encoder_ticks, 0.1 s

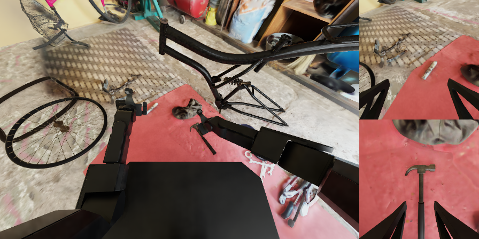R joints -31 24 72 -70 -49 -15 43, 530 -115 113, 29 18 -94, 53 -85 0, 46. L joints 6 -8 1 86 -1 -1 -33, 611 275 264, 85 10 -51, 2 -99 -16, 99. Torso joints 327. Base. Camera 219 26 770, 49 0 -87, 0 -100 0
1699,2323,2866,1253,1493,1879,2540,46,2116,1957,2060,3028,2036,2040,1667,99,327,0,0,2048

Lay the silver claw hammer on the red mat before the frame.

done
